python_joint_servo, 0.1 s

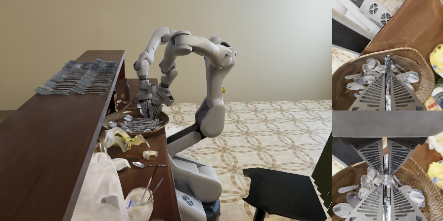R joints 29 -32 -128 -108 38 -13 48, 424 3 122, -9 27 -96, 76 64 11, 18. L joints -38 38 134 -137 50 -27 -40, 391 38 127, 30 -20 -93, 76 64 10, 11. Camera 488 1785 814, -10 -93 -34, -99 10 0
right.servo_j([0.501, -0.555, -2.233, -1.890, 0.669, -0.232, 0.835])
right.gripper.move(0.018)
left.servo_j([-0.659, 0.664, 2.332, -2.383, 0.867, -0.473, -0.696])
left.gripper.move(0.011)

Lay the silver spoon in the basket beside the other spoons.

right.servo_j([0.502, -0.560, -2.236, -1.896, 0.669, -0.232, 0.833])
right.gripper.move(0.006)
left.servo_j([-0.659, 0.664, 2.333, -2.383, 0.868, -0.473, -0.696])
left.gripper.move(0.005)
